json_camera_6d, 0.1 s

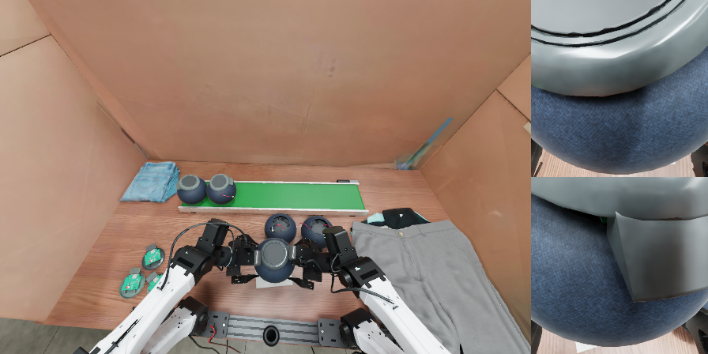R 90 283 661, -73 25 63, 14 -85 50, 94. L -34 275 664, 76 31 57, 2 87 -50, 94. Camera 850, -1 -65 -76
{"right": {"position": [0.090, 0.283, 0.661], "rotation": [-0.665, -0.457, -0.591, 0.144, -0.855, 0.499], "gripper": 0.094}, "left": {"position": [-0.034, 0.275, 0.664], "rotation": [0.648, -0.390, -0.654, 0.015, 0.865, -0.501], "gripper": 0.094}}

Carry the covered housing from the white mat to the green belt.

{"right": {"position": [0.076, 0.265, 0.632], "rotation": [-0.586, -0.436, -0.683, 0.089, -0.872, 0.481], "gripper": 0.093}, "left": {"position": [-0.021, 0.259, 0.634], "rotation": [0.556, -0.390, -0.734, -0.027, 0.874, -0.485], "gripper": 0.094}}
